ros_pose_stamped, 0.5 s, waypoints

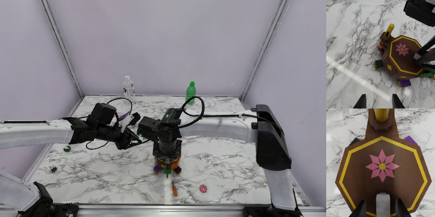R 197 -19 101, 26 0 -96, -6 -100 -1, 31. L 247 105 133, 26 -74 -62, -83 -50 25, 34. Camera -174 1 659, 77 -1 -64, 0 -100 1
right_pose: {position: {x: 0.1967, y: -0.0195, z: 0.1007}, orientation: {x: -0.991, y: 0.030, z: -0.132, w: 0.001}}
right_gripper: {position: 0.0315}
left_pose: {position: {x: 0.2470, y: 0.1053, z: 0.1332}, orientation: {x: 0.807, y: -0.397, z: 0.311, w: 0.307}}
left_gripper: {position: 0.0338}

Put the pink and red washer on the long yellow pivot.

right_pose: {position: {x: 0.1623, y: -0.0490, z: 0.1356}, orientation: {x: -0.992, y: 0.018, z: -0.128, w: 0.000}}
right_gripper: {position: 0.0321}
left_pose: {position: {x: 0.2471, y: 0.1052, z: 0.1330}, orientation: {x: 0.807, y: -0.398, z: 0.311, w: 0.307}}
left_gripper: {position: 0.0340}
